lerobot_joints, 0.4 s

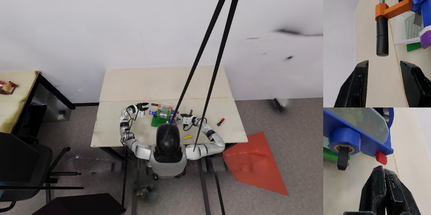R joints -27 -70 35 -9 12 -12 21, 325 -116 108, 57 69 -44, 70 -13 71, 0. L joints -45 50 -4 37 -1 -53 -65, 367 151 172, 49 -80 -35, -49 8 -87, 33. Camera -179 24 1119, 49 2 -87, 1 -100 -1
{"right_j1.pos": -27.3, "right_j2.pos": -70.3, "right_j3.pos": 35.0, "right_j4.pos": -8.9, "right_j5.pos": 12.4, "right_j6.pos": -12.4, "right_j7.pos": 21.5, "right_grip.pos": 0, "left_j1.pos": -45.1, "left_j2.pos": 49.9, "left_j3.pos": -4.3, "left_j4.pos": 36.7, "left_j5.pos": -0.6, "left_j6.pos": -53.1, "left_j7.pos": -65.1, "left_grip.pos": 40}

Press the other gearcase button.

{"right_j1.pos": -8.4, "right_j2.pos": -85.9, "right_j3.pos": 28.4, "right_j4.pos": -30.9, "right_j5.pos": 14.8, "right_j6.pos": -11.7, "right_j7.pos": 7.4, "right_grip.pos": 0, "left_j1.pos": -45.1, "left_j2.pos": 49.9, "left_j3.pos": -4.3, "left_j4.pos": 36.7, "left_j5.pos": -0.6, "left_j6.pos": -53.1, "left_j7.pos": -65.1, "left_grip.pos": 39}
